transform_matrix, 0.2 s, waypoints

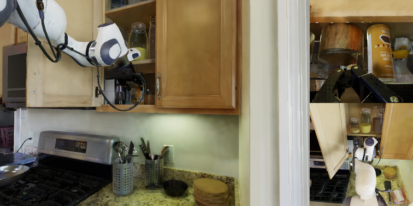R 790 33 596, 74 5 -68, -6 100 1, 71. Camera 18 -440 512, 91 42 1, 42 -91 1
matrix: -0.676 -0.056 0.735 0.790 -0.032 0.998 0.048 0.033 -0.737 0.009 -0.676 0.596; gripper: 0.071

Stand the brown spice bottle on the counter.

matrix: -0.671 -0.073 0.738 0.829 -0.049 0.997 0.055 0.034 -0.740 0.001 -0.672 0.596; gripper: 0.072
